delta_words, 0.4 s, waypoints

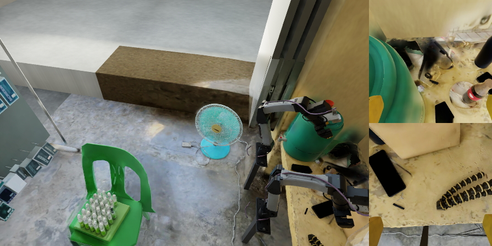R 743 1022 377, 48 87 -12, -22 -1 -97, 94. L 835 924 821, 81 56 -17, -22 2 -98, 94. Camera 1328, 0 73 69, 100 0 0

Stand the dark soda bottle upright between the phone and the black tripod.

R right 10 away 40 ccw 5
